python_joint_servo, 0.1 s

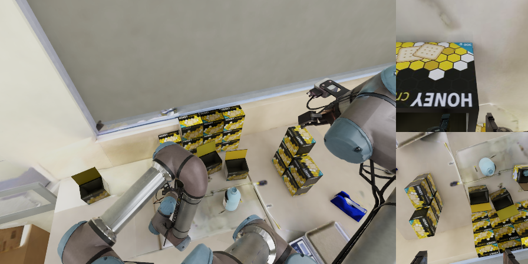R joints 45 -126 110 -95 -71 -41, 372 -359 858, 48 -4 -88, 7 100 0, 87. L joints 55 -2 118 -240 -66 -30, 521 159 123, 67 -1 -74, 1 100 -1, 44. Camera -62 11 1339, 65 0 -76, -1 -100 -1
right.servo_j([0.789, -2.196, 1.913, -1.651, -1.233, -0.708])
right.gripper.move(0.087)
left.servo_j([0.955, -0.041, 2.063, -4.195, -1.144, -0.532])
left.gripper.move(0.044)

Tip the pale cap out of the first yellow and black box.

left.servo_j([0.997, -0.008, 1.976, -4.156, -1.168, -0.495])
left.gripper.move(0.005)
